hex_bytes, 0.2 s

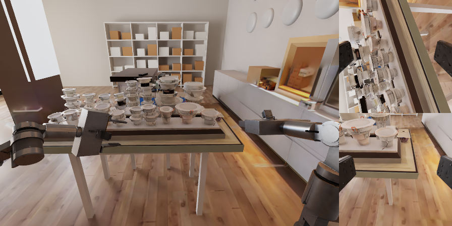R 345 295 603, -6 37 93, 100 1 6, 94. L -215 345 615, 57 43 70, -27 90 -33, 94. Base. Camera 487, 0 38 93, 100 1 0

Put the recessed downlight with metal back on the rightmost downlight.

8447F57E88028127FE00B81D7D480680F80F805006800800804
